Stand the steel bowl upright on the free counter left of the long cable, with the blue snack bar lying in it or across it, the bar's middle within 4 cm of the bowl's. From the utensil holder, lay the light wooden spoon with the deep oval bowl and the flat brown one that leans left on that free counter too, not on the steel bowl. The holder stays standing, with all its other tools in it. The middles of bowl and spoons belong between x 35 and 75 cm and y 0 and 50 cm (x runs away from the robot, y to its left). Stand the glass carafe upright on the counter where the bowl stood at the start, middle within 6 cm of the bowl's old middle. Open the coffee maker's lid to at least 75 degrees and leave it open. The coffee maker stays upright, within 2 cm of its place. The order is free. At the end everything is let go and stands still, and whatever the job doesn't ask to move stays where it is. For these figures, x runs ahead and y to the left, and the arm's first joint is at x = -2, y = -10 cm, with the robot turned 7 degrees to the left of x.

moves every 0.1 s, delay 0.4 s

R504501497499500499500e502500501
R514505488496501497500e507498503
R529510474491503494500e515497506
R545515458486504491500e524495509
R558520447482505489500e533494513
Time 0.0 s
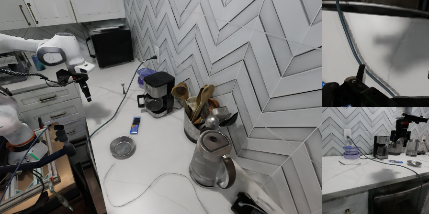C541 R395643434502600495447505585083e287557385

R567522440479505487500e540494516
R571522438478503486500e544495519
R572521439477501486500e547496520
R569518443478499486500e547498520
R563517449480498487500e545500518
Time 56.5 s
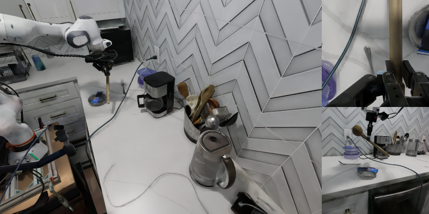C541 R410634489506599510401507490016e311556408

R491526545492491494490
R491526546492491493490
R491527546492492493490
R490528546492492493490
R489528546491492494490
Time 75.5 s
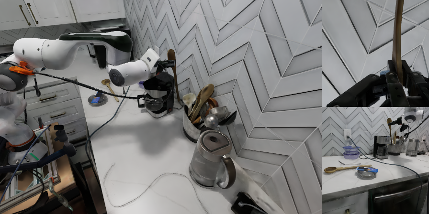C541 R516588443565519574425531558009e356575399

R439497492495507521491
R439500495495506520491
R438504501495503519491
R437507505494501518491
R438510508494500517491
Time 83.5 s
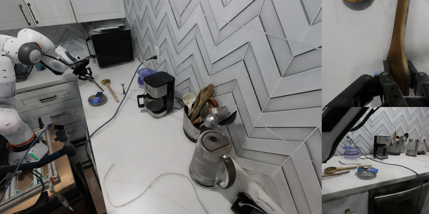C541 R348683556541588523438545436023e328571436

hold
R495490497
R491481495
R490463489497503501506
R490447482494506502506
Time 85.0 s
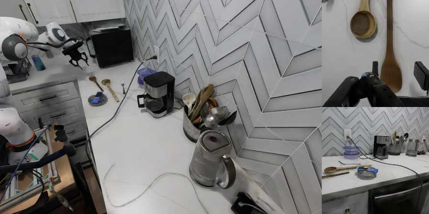C541 R348648545540592495422532447052e318564430

R496504501498498504500
R496502501499498504500
R497501501499498503500
R498500500
hold
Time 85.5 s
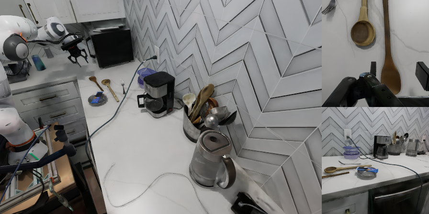C541 R349643544538592490419528449054e319564430

hold
hold
hold
R501500499500501500500e501500500
R505500499501503500500e502500500
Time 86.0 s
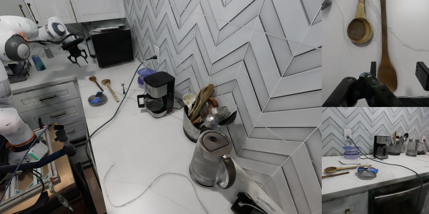C541 R348643544535593490419525447054e319565431

R510500498501507500500e503501501
R517500497502512499500e505502502
R524501497504517498500e507504504
R530502496505521498500e509505505
R536502495505525497500e511506506
R542502493506529496500e513508508
R546502492506533495500e514509509
R550503490507535494500e515510510
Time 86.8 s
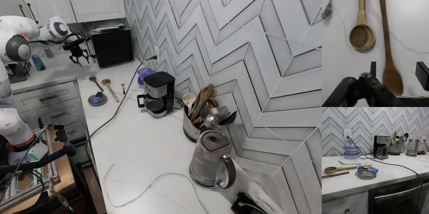C541 R352643543534593488415526455054e321565431

R554504488507538492500e516511510
R557504485507540490500e517513511
R561504482506543489500e518514512
R563504479506544487500e519515512
R565504477506546486500e520516513
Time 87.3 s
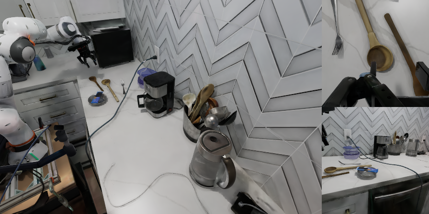C541 R368643538532593481405530490054e325568433

R565504474506547484500e520517513
R565504471505548483500e520518512
R565504468505548481500e520519512
R564504465504549480500e520520512
R563503463504549478500e519520512
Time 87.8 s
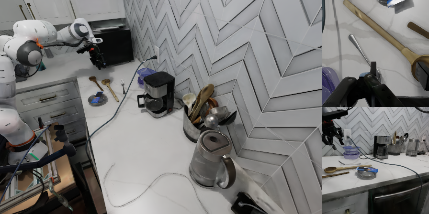C541 R390645529529591471418539541054e332572436

R561502461503549477500e519521512
R558501460502548475500e519521511
R554500459501547474500e518522511
R551499458501546473500e517522511
R549498458500545473500e517522510
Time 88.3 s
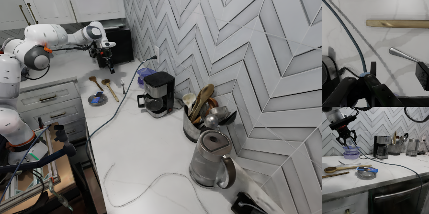C541 R413647514525587459465548580054e339577438

R546496457499543472500e516522510
R542495458498541471500e515522509
R538494460498539471500e514521509
R535493462497537471500e513521509
R532491464497535472500e512520508
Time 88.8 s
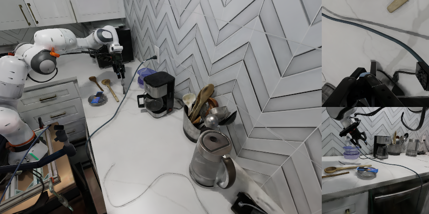C541 R432647497521582446529548583054e345584440

R529491466496532473500e512520508
R526490469496529474500e510519508
R522490472495526475500e509518507
R519490475495524476500e508516507
R517490479495521478500e507515506
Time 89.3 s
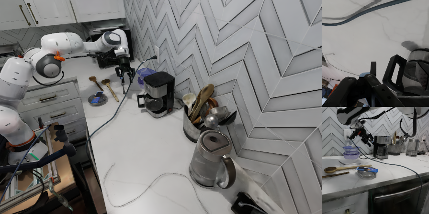C541 R444645480516575435576533557054e351589441

R515491482496518481500e506513506
R513492486496514483500e504512505
R510492490496511486500e503509505
R507493494496508489500e501507505
R506494497497505492500e500506504
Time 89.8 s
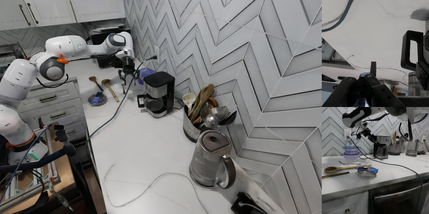C541 R451643469512569428595514529054e354594442

R505495499497503493500
R505496500497501494500
R504496500497501495500
R504496500497501495500
R504497500498501496500
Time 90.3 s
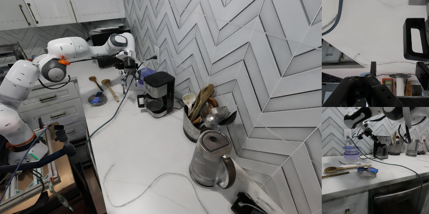C541 R453642466510566426598505518054e355596443

R503498500499500497500
R502499500
hold
hold
hold
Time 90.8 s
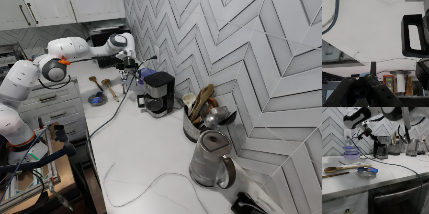C541 R453641466512565425599501517054e355597443

hold
R505509497500500500493
R509518494500500500493
R515530489500501500485
R519539486500501500490
R521544483501501501483
R521545482501501501491
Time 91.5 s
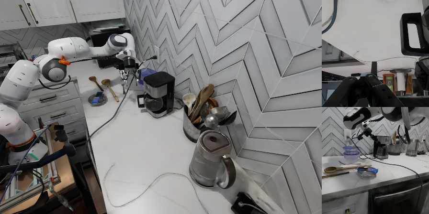C541 R454641466513564424599500516050e355597443

R516540480501501501490
R512535479
R507527480
R503521481
R500516484
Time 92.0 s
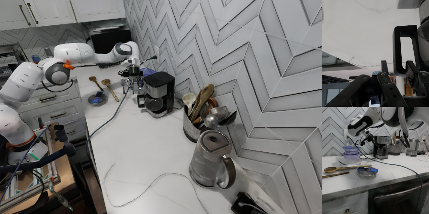C541 R460654460512563423599500515027e359601442

R498511485
R496507488
R495504489
R495501492
R495500494
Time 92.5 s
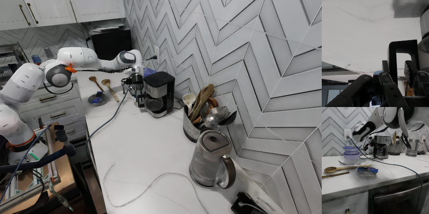C541 R464664454511563423599500514024e361602440

R495499496
R496499497
R496499497502500500475
R496500497502500500475
R496500498502500501479
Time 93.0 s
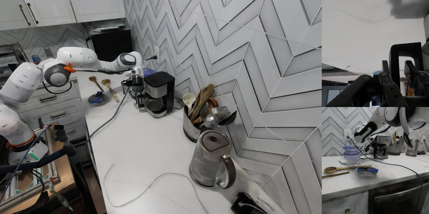C541 R464666452511563423599500514024e361600439

R497502499502500501487
R497501500501501501487
R498502501501501501487
R498502501
R498502501
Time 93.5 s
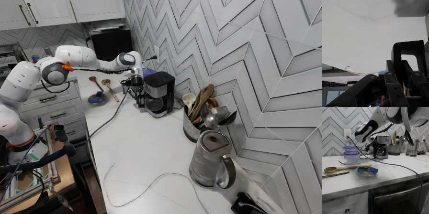C541 R464665451512563424599500515012e360598438

R498502501
R498502501
R494497498
R489493494
R480493487
R472493480
R468493475
R467493472
R466492471
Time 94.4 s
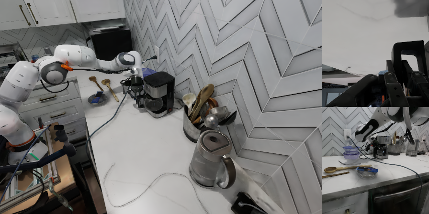C541 R463665450511565424599500515013e359595436

R467492471
R476493478
R479493480500498497490
R483493482500498497490
R486493484500498497490
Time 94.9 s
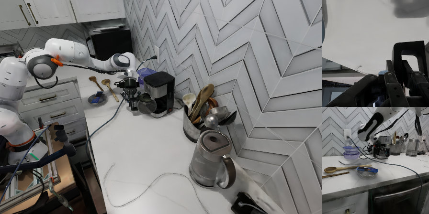C541 R452665443508564424599502513013e353584431

R490492486500498497490
R494492488500498497490
R497491490501498497490
R499491491501498497490
R500491492501498497490
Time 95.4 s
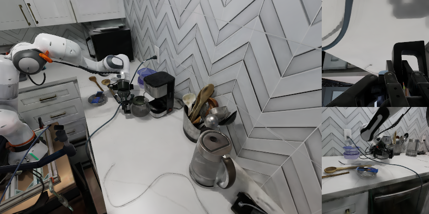C541 R442666436508564424599503513012e347575426

R500491493500498497490
R500491493500498497490
R502491495500498497490
R505491496500498497490
R507491498501498497490
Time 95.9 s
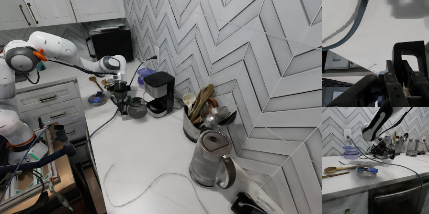C541 R438666433508564424599503513012e344572424

R509491499501498497490
R510492499501498497490
R509492499500498497490
R507494498499498498490
R505496498
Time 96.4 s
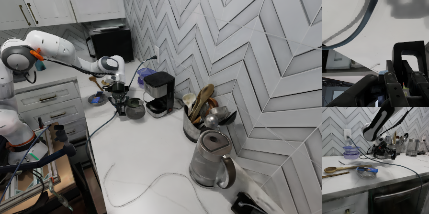C541 R436666432508564424599503513012e342570423

R503499499
hold
hold
hold
hold
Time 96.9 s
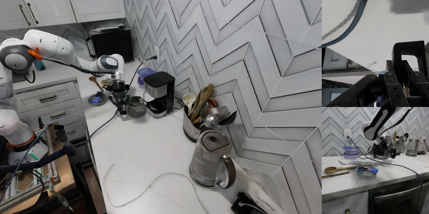C541 R438663432510565424599500514012e341570422

hold
R498501490
R496501479
R493502466
R490500455
R488499450
R486498448
R485498449501498500490
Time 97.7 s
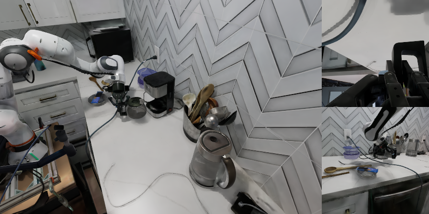C541 R438664429511564424599500515012e340569421

R484498450
R484498451
R484498451
R485498451
R486498451502498501490
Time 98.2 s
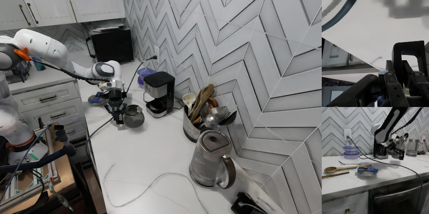C541 R435665411511563423599500514012e336564414

R486501451502498501490
R486503452
R487509455
R488515458
R491519466
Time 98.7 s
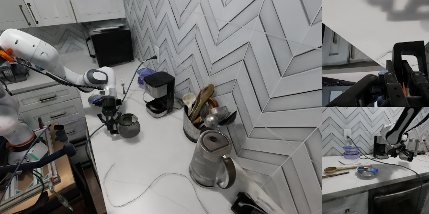C541 R431666393512563423599499515012e329560407

R493521473
R496517481
R499513487
R501509491
R503506493
